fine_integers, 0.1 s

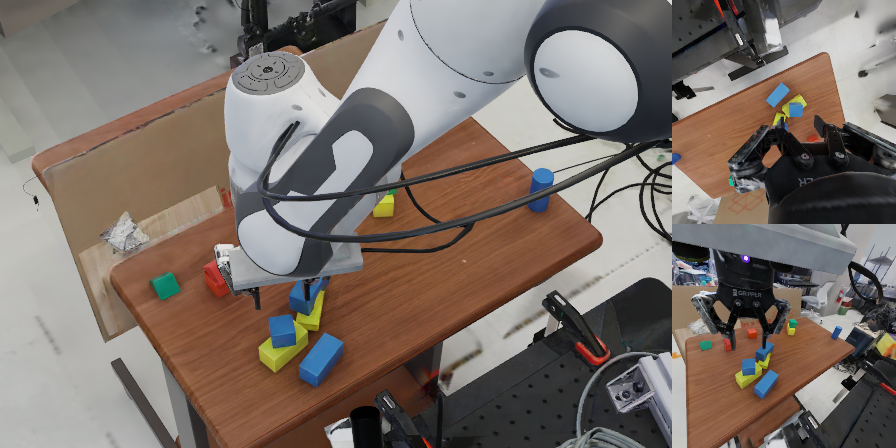R 500 187 117, 0 0 -100, 34 94 0, 55. Camera -157 516 1095, 56 -34 -76, -53 -85 0
50008,18721,11727,-5349,-30915,-58,5528

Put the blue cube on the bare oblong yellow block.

done
